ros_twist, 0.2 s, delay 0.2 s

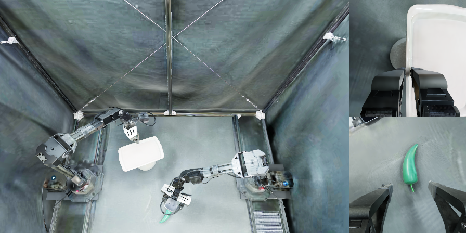R -131 -7 68, -52 28 -81, 48 88 -1, 53. L 191 176 155, -31 -34 -89, -84 -33 42, 6. Camera -227 -5 1251, 46 -2 -89, -1 -100 2

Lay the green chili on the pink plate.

right_twist: {linear: {x: -0.055, y: 0.030, z: -0.086}, angular: {x: 0.00, y: 0.00, z: 0.00}}
right_gripper: {position: 0.054}
left_twist: {linear: {x: 0.020, y: -0.015, z: -0.033}, angular: {x: 0.12, y: -0.42, z: -0.02}}
left_gripper: {position: 0.000}
